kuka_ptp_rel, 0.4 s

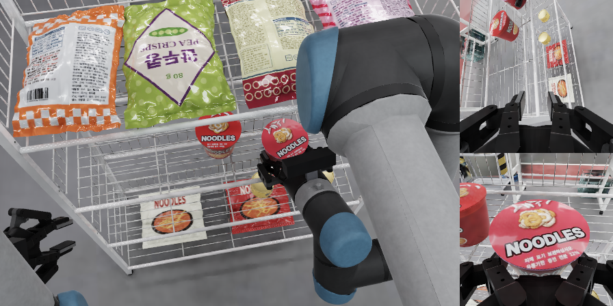R joints -179 3 110 -263 -85 -3, 528 -81 -236, 86 11 -50, 13 -99 0, 74. L joints -165 -28 142 -227 -127 110, 380 334 -113, 46 -50 -73, -82 7 -57, 30. Camera 129 101 594, 44 -8 -89, -17 -99 0

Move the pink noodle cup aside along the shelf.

R: PTP_REL {A1 -0.01, A2 -0.81, A3 0.79, A4 0.20, A5 0.00, A6 -0.01}
R: GRIP(34.1)
